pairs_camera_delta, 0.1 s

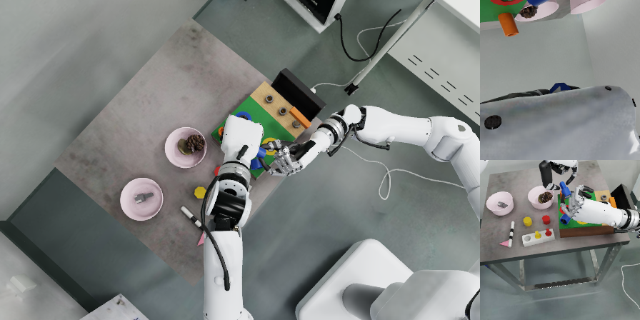R 49 -16 815, -99 -7 11, -11 90 -42, 24, tips -39 127 189, -45 170 207, -50 121 152, -70 125 143, -91 131 136. L 22 -30 808, 16 11 98, 25 -97 7, 23, tips 22 99 201, 22 158 213, 33 118 159, 55 122 155, 77 127 151. Camera 1001, 0 -16 -99

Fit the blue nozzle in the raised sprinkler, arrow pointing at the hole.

R: position x=+0 y=+0 z=+0 rotation rx=+0.0 ry=+0.2 rz=+0.1 grip=-24 | L: position x=-3 y=-2 z=-5 rotation rx=+0.0 ry=-0.1 rz=-0.1 grip=+7 thumb thumb_x=+0 thumb_y=+0 thumb_z=+0 index index_x=+0 index_y=-1 index_z=+0
